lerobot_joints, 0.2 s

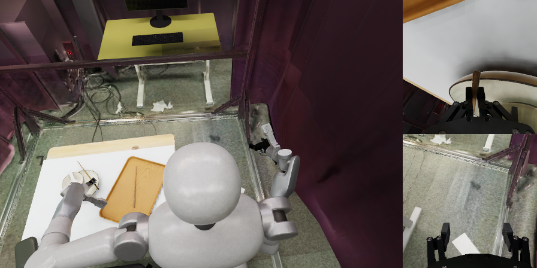R joints -2 9 25 -116 -27 53 61, 462 -329 162, 77 22 -60, 27 -96 -1, 69. L joints 28 78 0 -81 61 -25 -14, 383 585 37, 55 5 -83, -58 74 -34, 6. Camera -161 12 1260, 54 -4 -84, -11 -99 -2
{"right_j1.pos": -2.3, "right_j2.pos": 9.2, "right_j3.pos": 25.5, "right_j4.pos": -115.5, "right_j5.pos": -26.9, "right_j6.pos": 52.8, "right_j7.pos": 61.3, "right_grip.pos": 100, "left_j1.pos": 27.7, "left_j2.pos": 78.2, "left_j3.pos": 0.1, "left_j4.pos": -80.7, "left_j5.pos": 61.4, "left_j6.pos": -25.0, "left_j7.pos": -13.5, "left_grip.pos": 9}

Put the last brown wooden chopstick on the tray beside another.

{"right_j1.pos": -2.3, "right_j2.pos": 9.2, "right_j3.pos": 25.5, "right_j4.pos": -115.5, "right_j5.pos": -26.9, "right_j6.pos": 52.8, "right_j7.pos": 61.3, "right_grip.pos": 100, "left_j1.pos": 36.9, "left_j2.pos": 80.0, "left_j3.pos": -9.2, "left_j4.pos": -83.1, "left_j5.pos": 59.0, "left_j6.pos": -25.0, "left_j7.pos": -14.4, "left_grip.pos": 0}
